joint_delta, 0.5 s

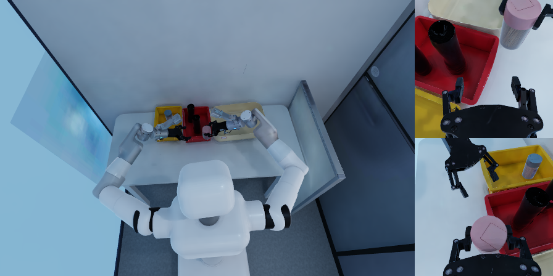R joints 64 35 -62 -76 39 26 53, 516 0 190, 13 83 -54, 99 -15 0, 49. L joints -55 48 56 -86 -42 29 -46, 520 124 162, 33 -75 -57, -91 -41 1, 69. Camera -145 1 1220, 51 0 -86, -2 -100 -2

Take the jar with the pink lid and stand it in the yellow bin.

R521467479530486473550489 L474488527511527460421501
